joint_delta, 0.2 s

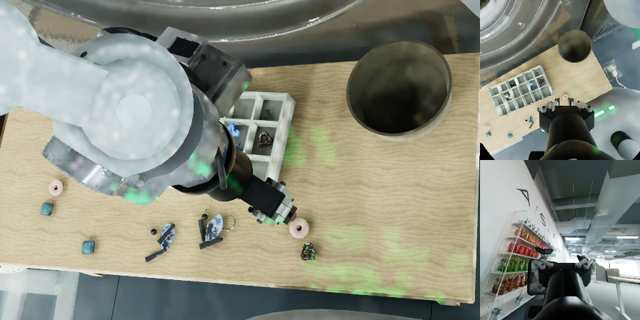R joints -109 55 137 103 44 -19 5, -10 -888 925, 28 -86 44, -96 -25 11, 98. L joints 130 73 -64 -119 -156 13 -38, 305 100 281, 2 1 -100, -44 -90 -2, 28. Camera 151 -185 933, 27 45 -85, 16 -89 -42

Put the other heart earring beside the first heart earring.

L534478478491487472471501
